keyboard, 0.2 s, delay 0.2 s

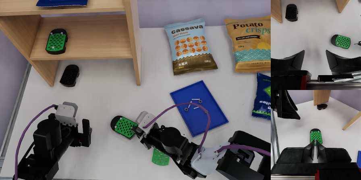R -67 773 248, -81 22 55, 56 -1 83, 6. L -263 765 256, 17 58 80, 98 0 -21, 82. Camera 852, -7 88 46, 100 8 0

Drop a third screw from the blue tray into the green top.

R> f2 s1 x6
